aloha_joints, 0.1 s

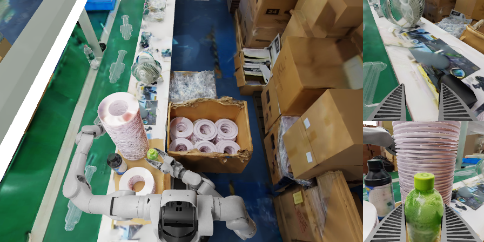R joints -86 -30 -40 -151 11 -44 3, 343 181 146, 55 79 -27, 82 -57 0, 74. L joints 60 69 8 -86 -47 34 -36, 637 421 65, 68 -36 -64, -47 -88 -1, 71. Camera -122 -3 1321, 52 0 -86, 2 -100 1
[1.048, 1.200, 0.142, -1.497, -0.812, 0.599, -0.634, 0.59, -1.508, -0.518, -0.691, -2.641, 0.194, -0.770, 0.055, 0.62]

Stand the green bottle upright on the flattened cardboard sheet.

[0.903, 1.154, 0.216, -1.514, -0.784, 0.713, -0.611, 0.59, -1.527, -0.538, -0.695, -2.603, 0.185, -0.704, 0.057, 0.53]
